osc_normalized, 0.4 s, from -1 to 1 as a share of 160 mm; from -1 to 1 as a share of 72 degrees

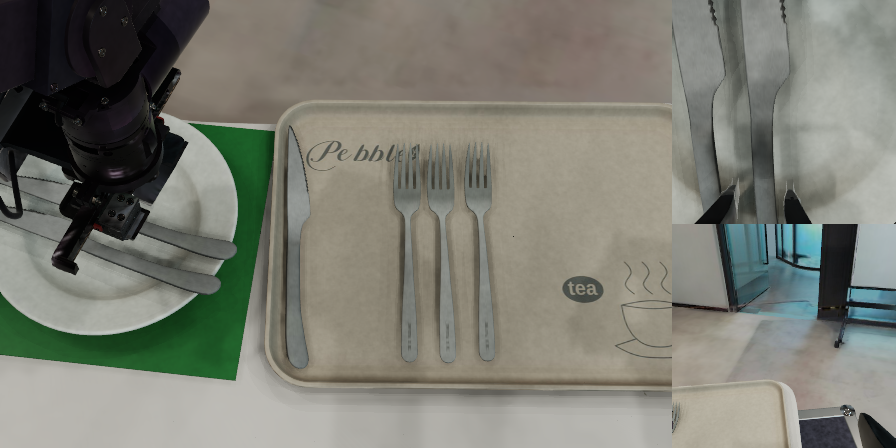R 247 -319 228, 99 -8 -8, -9 -100 -4, 88. L 390 137 69, 3 8 -100, 93 -36 0, 23. Camera 73 -23 678, 45 0 -89, 1 -100 0

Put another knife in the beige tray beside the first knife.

[0.000, 0.000, 0.000, 0.000, 0.000, 0.000, -1.00, -0.002, -0.004, -0.085, 0.000, 0.000, 0.000, 0.45]
